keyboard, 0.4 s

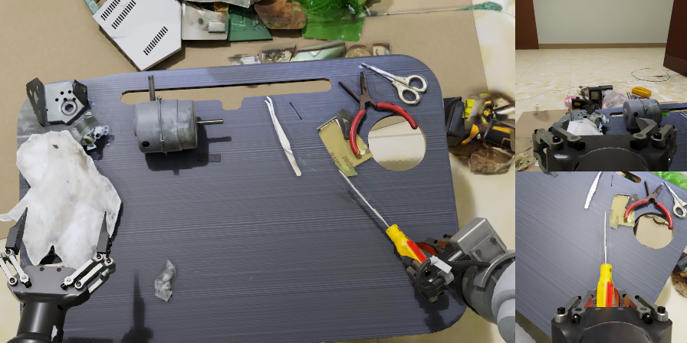R 200 1089 197, -26 90 34, 77 -1 64, 25. L -237 1023 233, 6 30 95, 100 -3 -6, 97. Camera 1137, 0 96 27, 100 0 0

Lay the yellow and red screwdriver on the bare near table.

R> d11 f24 s15 e4 x25
